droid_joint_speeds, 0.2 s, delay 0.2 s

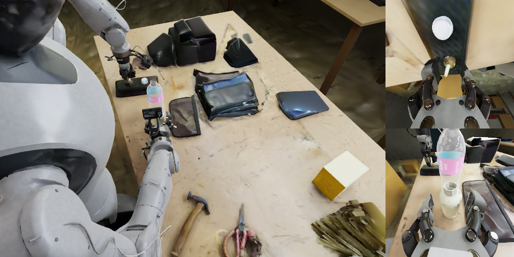R joints -64 -87 21 -70 -77 -17 -8, 271 272 77, 17 98 -10, 99 -17 0, 79. L joints -73 -21 125 -98 -4 -14 -26, 203 559 54, 0 -1 -100, -25 -97 1, 45. Camera 173 -413 831, 22 59 -78, 94 -34 0

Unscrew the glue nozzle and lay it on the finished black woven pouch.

[-0.11, 0.46, 0.10, -0.65, 0.14, -0.03, 0.22, 0.34, -0.31, -0.45, 0.27, -0.21, -0.21, -0.21, 0.02, 0.62]
